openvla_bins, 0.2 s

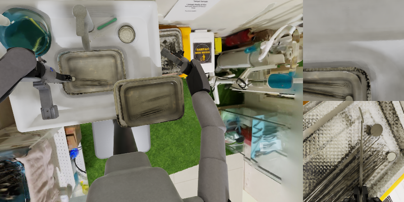R 161 -304 1018, -11 -55 83, 50 -75 -43, 5. L -375 -87 675, -14 2 99, -98 11 -15, 29. Camera 738, 22 16 -96

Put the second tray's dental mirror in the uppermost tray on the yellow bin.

128 128 127 128 128 128 0 128 128 128 128 128 128 107
